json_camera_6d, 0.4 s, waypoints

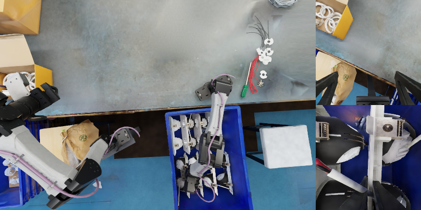R 204 483 1026, 8 49 87, -99 10 3, 5. L -427 -34 564, -19 -36 91, 87 -49 -2, 90. Camera 1179, -4 -7 -100
{"right": {"position": [0.204, 0.483, 1.026], "rotation": [0.069, 0.866, -0.495, -0.995, 0.097, 0.032], "gripper": 0.005}, "left": {"position": [-0.427, -0.034, 0.564], "rotation": [-0.455, -0.794, -0.404, 0.871, -0.491, -0.016], "gripper": 0.090}}

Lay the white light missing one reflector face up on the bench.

{"right": {"position": [0.205, 0.505, 0.984], "rotation": [0.095, 0.818, -0.568, -0.993, 0.115, -0.001], "gripper": 0.000}, "left": {"position": [-0.427, -0.034, 0.564], "rotation": [-0.455, -0.794, -0.405, 0.871, -0.491, -0.016], "gripper": 0.090}}
